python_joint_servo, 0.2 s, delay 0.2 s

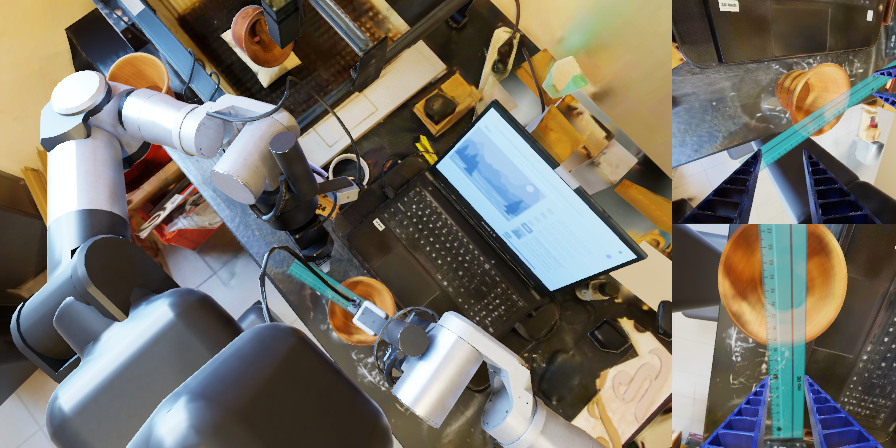R joints -73 -59 62 -140 -81 90 -92, 221 -119 155, -1 10 -99, 99 17 0, 36. L joints -40 64 -27 -136 93 83 29, 219 84 190, -8 -48 -87, -15 -86 49, 43. Camera 185 14 981, 12 12 -99, 68 -73 0
right.servo_j([-1.279, -1.037, 1.088, -2.452, -1.414, 1.566, -1.614])
right.gripper.move(0.036)
left.servo_j([-0.696, 1.111, -0.471, -2.374, 1.617, 1.447, 0.507])
left.gripper.move(0.043)

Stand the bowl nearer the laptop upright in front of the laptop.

right.servo_j([-1.246, -1.024, 1.125, -2.442, -1.351, 1.552, -1.621])
right.gripper.move(0.000)
left.gripper.move(0.044)
